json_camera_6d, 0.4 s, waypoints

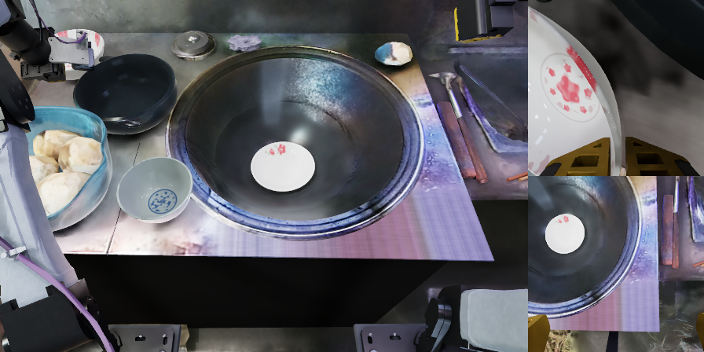R 271 -155 368, 0 10 100, 100 0 0, 93. L -448 -229 756, -5 15 99, 13 98 -15, 5. Camera 544, -1 -57 -82
{"right": {"position": [0.271, -0.155, 0.368], "rotation": [-0.004, -0.995, 0.096, 1.000, -0.004, -0.001], "gripper": 0.093}, "left": {"position": [-0.448, -0.229, 0.756], "rotation": [0.990, -0.125, 0.071, 0.135, 0.980, -0.145], "gripper": 0.005}}

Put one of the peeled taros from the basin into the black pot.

{"right": {"position": [0.271, -0.155, 0.368], "rotation": [-0.004, -0.995, 0.095, 1.000, -0.004, 0.000], "gripper": 0.093}, "left": {"position": [-0.448, -0.231, 0.744], "rotation": [0.989, -0.124, 0.076, 0.134, 0.980, -0.145], "gripper": 0.020}}
